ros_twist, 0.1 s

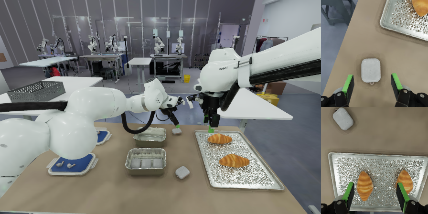R 477 -268 199, 0 0 -100, 100 0 0, 76. L 688 -140 78, 14 -46 -88, -96 -30 0, 66. Camera -83 -43 575, 90 0 -44, 1 -100 1

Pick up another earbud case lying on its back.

right_twist: {linear: {x: 0.069, y: -0.272, z: 0.010}, angular: {x: 0.00, y: 0.00, z: 0.00}}
right_gripper: {position: 0.076}
left_twist: {linear: {x: 0.001, y: 0.001, z: 0.006}, angular: {x: 0.00, y: 0.00, z: 0.00}}
left_gripper: {position: 0.066}
